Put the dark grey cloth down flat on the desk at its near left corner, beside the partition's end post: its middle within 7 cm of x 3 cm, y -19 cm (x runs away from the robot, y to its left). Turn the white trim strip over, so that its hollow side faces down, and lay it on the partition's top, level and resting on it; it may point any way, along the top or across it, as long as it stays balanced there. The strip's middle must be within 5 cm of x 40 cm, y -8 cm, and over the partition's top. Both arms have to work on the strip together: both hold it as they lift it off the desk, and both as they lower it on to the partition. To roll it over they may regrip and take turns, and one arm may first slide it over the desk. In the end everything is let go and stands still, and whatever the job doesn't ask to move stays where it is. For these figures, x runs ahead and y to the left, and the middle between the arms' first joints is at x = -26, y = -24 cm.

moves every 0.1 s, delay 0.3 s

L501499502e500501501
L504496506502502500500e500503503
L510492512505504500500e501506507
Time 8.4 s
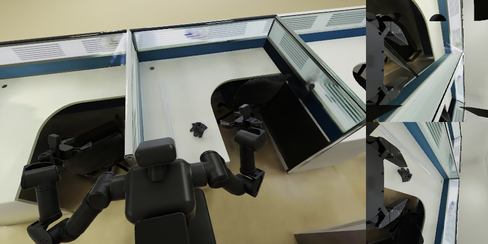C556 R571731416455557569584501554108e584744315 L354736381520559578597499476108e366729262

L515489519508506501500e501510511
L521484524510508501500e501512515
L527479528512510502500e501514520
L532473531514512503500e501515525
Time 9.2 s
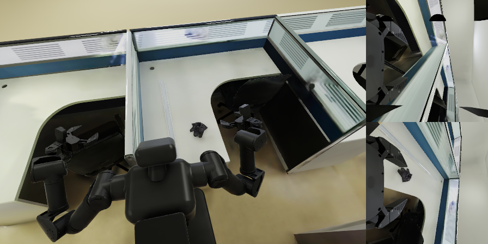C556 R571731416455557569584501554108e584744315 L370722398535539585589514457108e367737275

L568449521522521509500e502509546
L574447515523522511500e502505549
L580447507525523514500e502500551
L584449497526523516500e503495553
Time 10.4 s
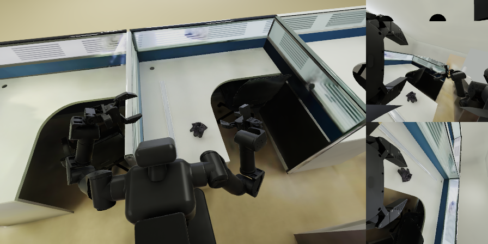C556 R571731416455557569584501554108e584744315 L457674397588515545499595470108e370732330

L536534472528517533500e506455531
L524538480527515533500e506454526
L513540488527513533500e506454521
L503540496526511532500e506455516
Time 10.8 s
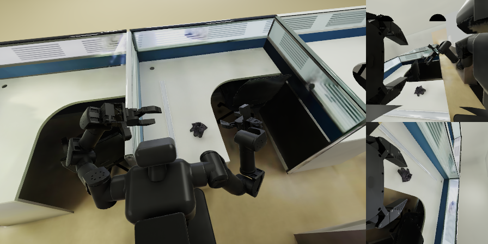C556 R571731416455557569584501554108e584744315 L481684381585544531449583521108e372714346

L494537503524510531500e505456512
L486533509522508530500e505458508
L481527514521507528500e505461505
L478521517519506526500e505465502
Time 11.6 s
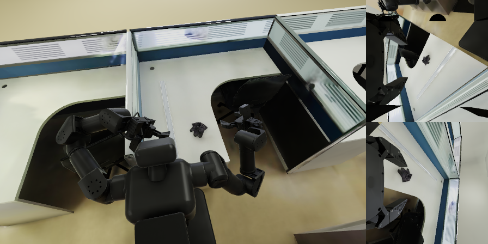C556 R571731416455557569584501554108e584744315 L475710385542573555426493566108e376682355

L486502510507501510500e502487498
L492501505504500506500e501492499
L497500502e501497500
hold
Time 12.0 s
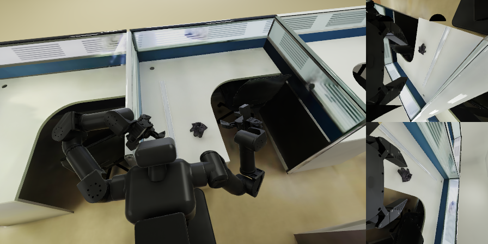C556 R571731416455557569584501554108e584744315 L467712391529571564432469566108e377674355

hold
hold
hold
R500500501e500500501
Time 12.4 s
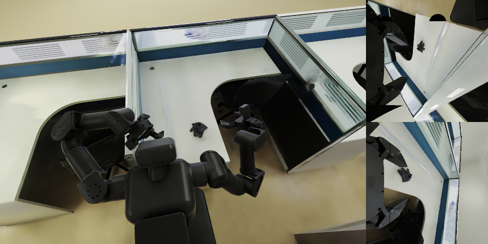C556 R571731416455557569584501554108e584744316 L467712391527571565432466565108e378672355

R499501505501499498500e499501503
R498503512502498495500e498501506
R495505517502497492500e497502509
R493507522503496490500e497502511
R489507527504494488500e496502513
R486509530504493485500e495502516
R480509532505492482500e494502518
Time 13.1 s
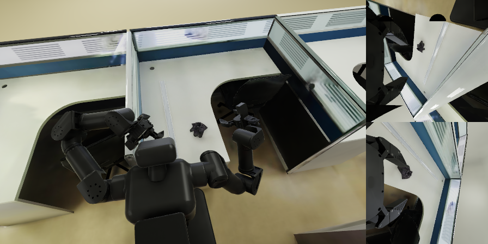C556 R570732422459558570583491556108e583745318 L467712391527571565432466565108e378673355

R474510534506490480500e493502518
R468511535506488478500e492502520
R462512534506486476500e491502521
R454513532507484474500e491501521
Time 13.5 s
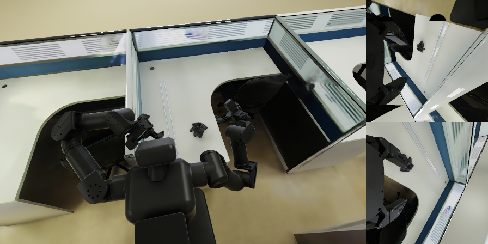C556 R563736436468562571569464563108e580746325 L467712391527571565432466565108e378673355

R447514530508482472500e491500520
R440516525508480470500e491500521
R435518520508479469500e490499521
R430521514509477468500e490499520
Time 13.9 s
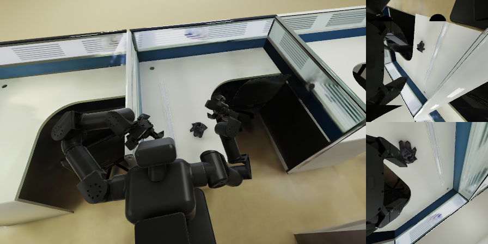C556 R547740450478565573535436568108e577746333 L467712391527571565432466565108e378673355

R428525507509475467500e491498518
R428531499508474467500e492497518
R431535493508474467500e492497517
R435539487508474467500e492497515
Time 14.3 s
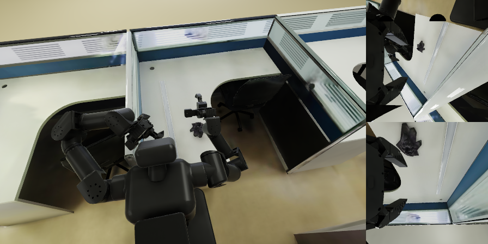C556 R520748456485563576479423560108e573746340 L467712391527571565432466565108e378673355

R441543481507474468500e493497514
R449546478506474469500e494496513
R459546476506476470500e495496512
R469546476506478472500e496496510
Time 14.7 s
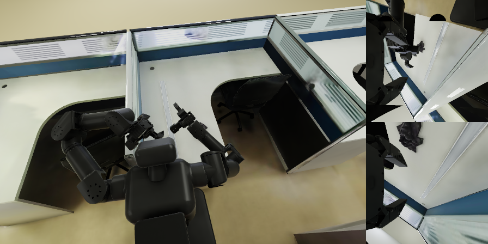C556 R494763451486561578427440533108e570745346 L467712391527571565432466565108e378673355

R477544476505480474500e497496509
R485540478504483477500e497497508
R490534482503485481500e497497506
R495528486502488484500e498498505
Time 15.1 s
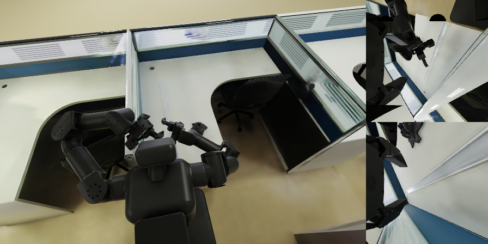C556 R480782442485560579403475501108e568744350 L467712391527571565432466565108e378673355

R498520490502492488500e499498504
R499511494501495494500e500498503
R500505497500498498500e500499501
hold
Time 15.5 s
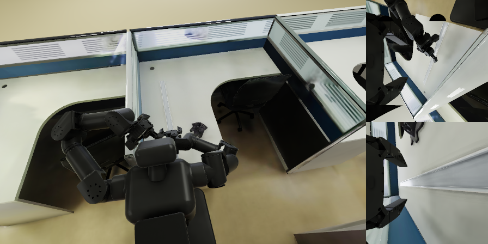C556 R477793436485560579401498483108e567743352 L467712391527571565432466565108e378673355

hold
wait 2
R502500501500500499471 L500500500500500500462
R502500501500500499471 L500500500500500500462
R502502501500500500463 L500500500500500500466
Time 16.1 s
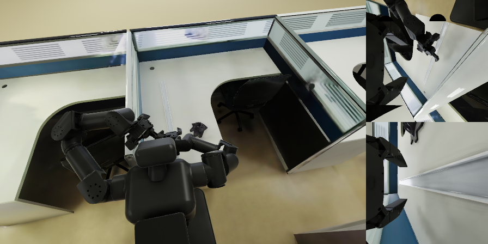C556 R477794435485560578402499482108e567742353 L467712391527571565432466565108e378673355

R502504500500500500475 L500500500500500500482
R502505500500500500488
R501505499 Le498493497
R501504499 Le498493496
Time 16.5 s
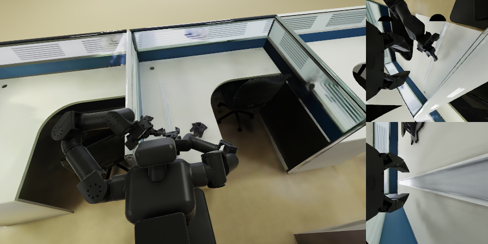C556 R478795435485560579402500482070e567742353 L467712391527571565432466565070e378672354

R501504499
R501505500
R502505500
R501505499
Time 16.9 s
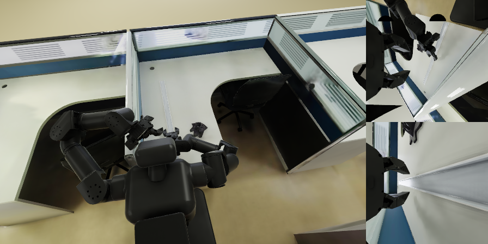C556 R478796435485560579402500482067e568742352 L467712391527571565432466565070e377671354

R501505499
R501505499
R501504499
R501504500
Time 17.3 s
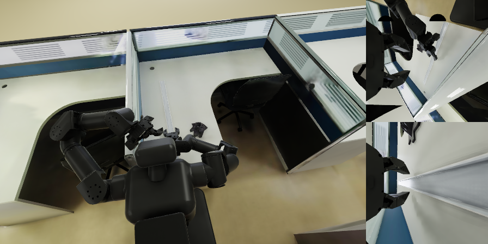C556 R479798435485560579402500482067e568743352 L467712391527571565432466565070e377671354

R501504500
R501504499
R500505499
R500505499
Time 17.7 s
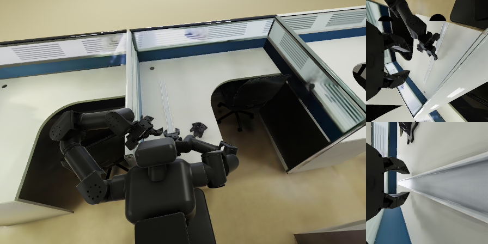C556 R479799436485560579402500482067e568743352 L467712391527571565432466565070e377671354

R499505499
R499506498
R500507497
R500508497
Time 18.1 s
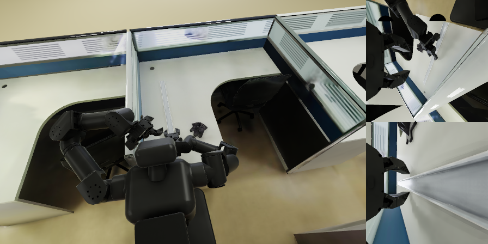C556 R479800436485560579402500482067e568743351 L467712391527571565432466565070e377671354

R501509497
R500500500500500500500
R500500500
hold
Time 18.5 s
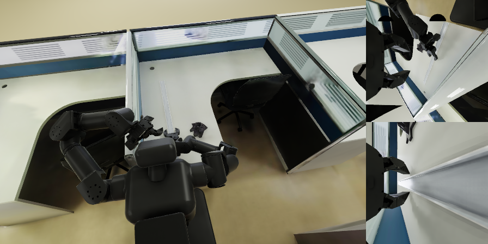C556 R479800437485559580402499482067e567743351 L467712391527571565432466565070e377671354

hold
R500500499500500500460
R500498499500500500460
R500499499500500500460
R501500499499500500460
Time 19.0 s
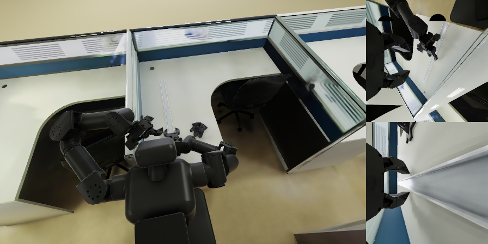C556 R479799437485558580402499482058e567743351 L467712391527571565432466565070e377671354

R501500499499500500460
R500500500500500500460
hold
hold
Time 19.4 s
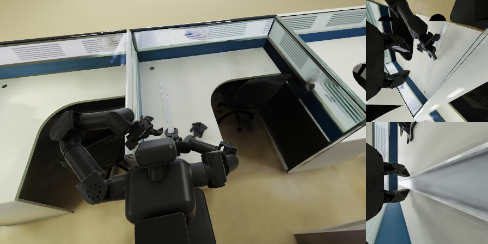C556 R479799437485559579402499482046e567743351 L467712391527571565432466565070e377671354

hold
R501500506500502500490
R503500512500504500490
R504500515500505500490
R504500516500506500490
R504500515500506500490
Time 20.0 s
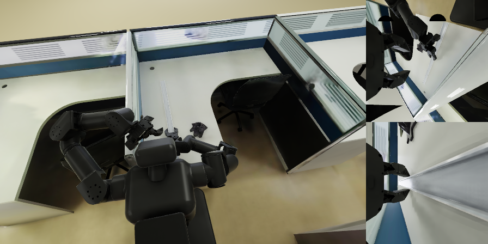C556 R479799439487559580401499484046e566744352 L467712391527571565432466565070e377671354

R504500515500506500490
R503500511500504500490
R502500511500503500490
R503500513500504500490
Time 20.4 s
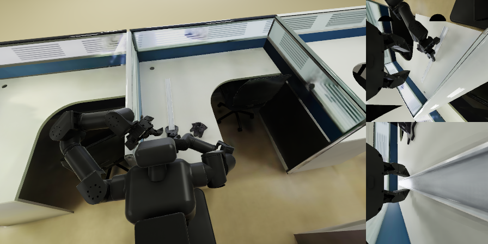C556 R480799444493559581400499492046e562744354 L467712391527571565432466565070e377671354

R504500515500506500490
R504500515499506500490
R503501514499505500490
R504500513500504500490
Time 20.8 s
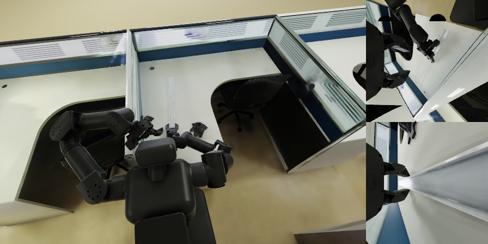C556 R481799448497558581400499497046e559745355 L467712391527571565432466565070e377671354

R503500511500504500490
R503500511500504500490
R502500510500504500490
R503500509500503500490
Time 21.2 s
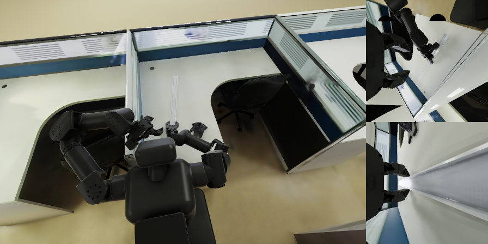C556 R482799454503559581400499504046e554745357 L467712391527571565432466565070e377671354

R502500507500503500490
R502501507
R502501506500502500490
R503500506500503500490
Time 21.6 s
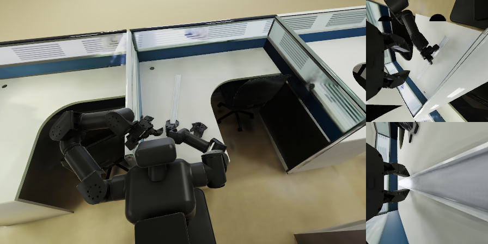C556 R483799457506559581400499508046e552745358 L467712391527571565432466565070e377671354

R502500505
R501501505
R501501505499502500490
R502500504
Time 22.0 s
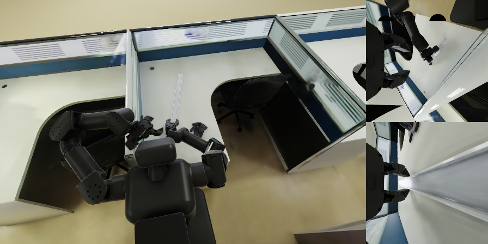C556 R484799460509558581401499511046e550744359 L467712391527571565432466565070e377671354

R501500503
R502501504500502500490
R501501504
R501501504
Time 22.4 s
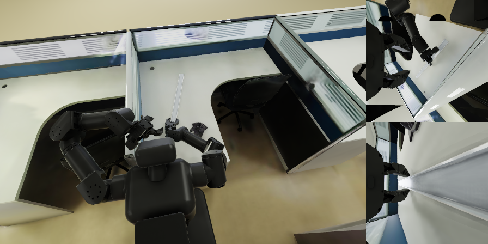C556 R484799461510559580401500513046e548744360 L467712391527571565432466565070e377671354

R502500504500501500490
R502500504500502500490
R502501504
R502501504
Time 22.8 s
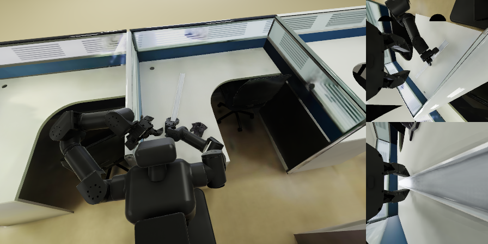C556 R484799463511559580401499514046e547744360 L467712391527571565432466565070e377671354

R501500502
hold
hold
hold
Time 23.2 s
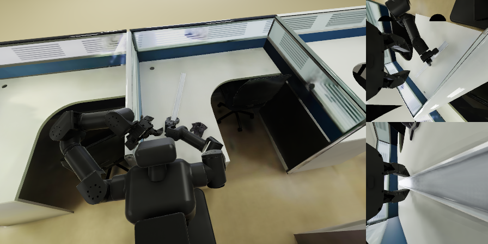C556 R484799464512558580401499516046e546744361 L467712391527571565432466565070e377671354

L502504499498500500500e501500501
L508514495494499499500e505501504
L516528489489497498500e510501507
L521543483483496498500e515502511
L524553480480495498500e519503513
L525561478478492498500e522504514
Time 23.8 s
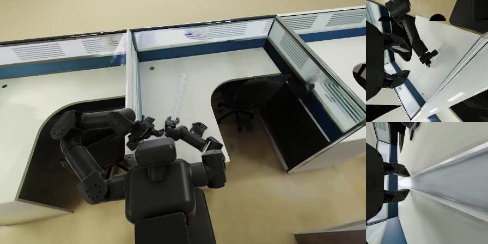C556 R485799464512559580401499516046e546744361 L469716390527574561431471566070e379671355

L523567476477489499500e526505515
L519571478478486500500e528506515
L514574482481484501500e529506514
L506575488484483503500e529506513
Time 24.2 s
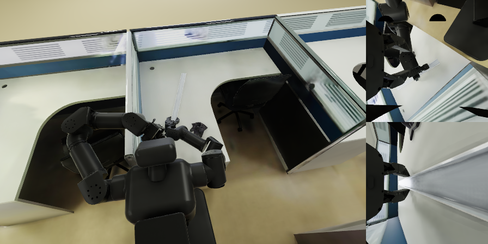C556 R485799464513559580401499516046e546744361 L480737381526588540424494564070e387672360

L497574494488482504500e529507511
L489570502493482505500e526506509
L481565507496484505500e525506507
L476557512500485505500e522505506
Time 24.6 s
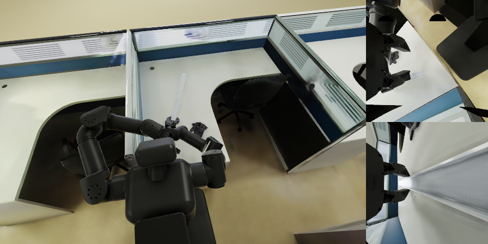C556 R485799464513559580401499516046e546744361 L486770375518596521409509541070e399675366

L473548516502487506500e519505504
L475537516503491505500e516504503
L480526514503493503500e511503502
L487515508502496502500e507502501
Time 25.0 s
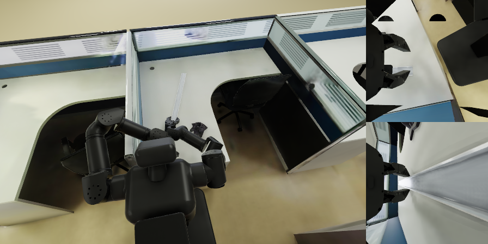C556 R485799464513559580401499516046e546744361 L480791379509597521403504523070e408676368

L494506504e504501501
L498502501
hold
hold
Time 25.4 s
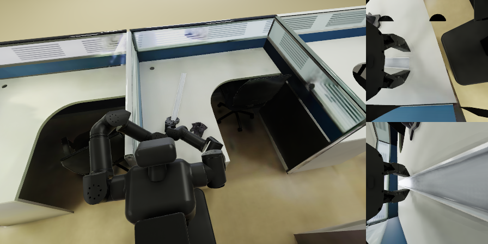C556 R485799464513559580401499516046e546744361 L473801384504597525401500515070e412677369

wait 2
L500500500500500500460
L500500500500500500460
L500500500500500500460
L503500499500500500460
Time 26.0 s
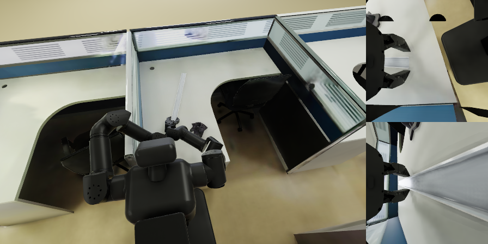C556 R485799464513559580401499516046e546744361 L473801384504597526401500515061e412677369

L502500499500500500460
L502500499500500499460
R500486500 L502485500
R500471501 L502470500
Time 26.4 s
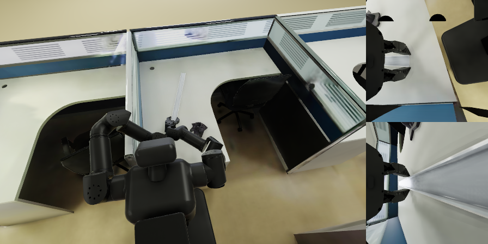C556 R485799464513559580401500516046e546744361 L472801384503597526401499514046e412676369

R500457505 L502458504e477487494
R500450507 L502454507e474491493
R500452509 L504456507
R500454510 L503459508
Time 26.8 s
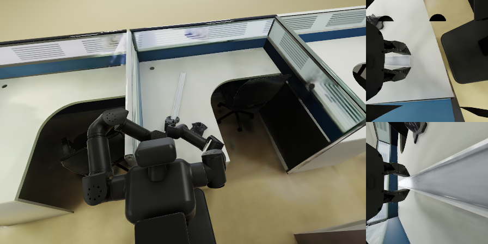C556 R485791463513560579401500516046e548742363 L472791384503597525401499514046e408672367

R500461510 L502466509501500500540
R501467510 L502472509501500500540e489499496
R501473509 L502477508501500500540e489504498
R502475510 L503481506500500499528
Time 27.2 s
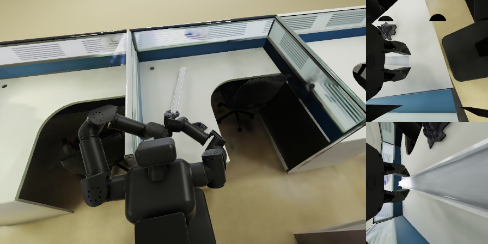C556 R485775466513560579401500516046e549738367 L473776386503597525401500514048e402668365

R502476508502499504490 L504477504500500498514
R502477506502497509490 L504472504500500497506
R503479503503495512490 L504471503500500495500
R504481501503495512490 L504471503501500494500e483497493
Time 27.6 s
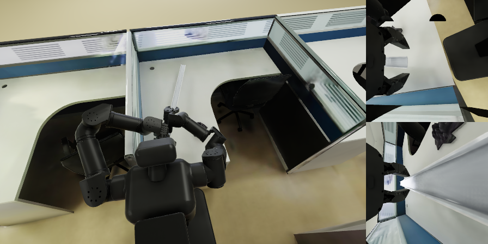C556 R485767468510560579401497515046e551735369 L474767388505597525401501514093e398666363

R504481499502495513490 L502471502501500494500e481498491
R503480499502494514490 L502472501500500493500
R504480498502494515490 L500471503501499492500
R505481497502494516490 L498470504502499492500
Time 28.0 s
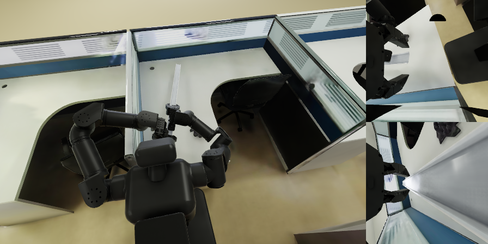C556 R484761468495559581402482507046e558735367 L476757389511596526401508514094e393664360

R504480496502494516490 L495470503501499492500
R504480495502494516490 L494470504501499492500
R503480494501493517490 L492470506502499492500
R504480494500493517490 L490470506502499492500
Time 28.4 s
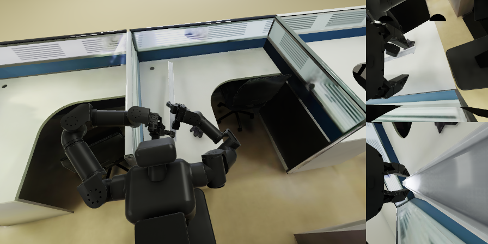C556 R484754466473554580409459497046e567735362 L476745391522594527403519513094e385662356

R504479495500494517490 L488470507502498492500
R503478494500493517490 L487470509503497492500
R502479493500493517490 L484470510503498492500
R502479495499494516490 L483470509503498492500
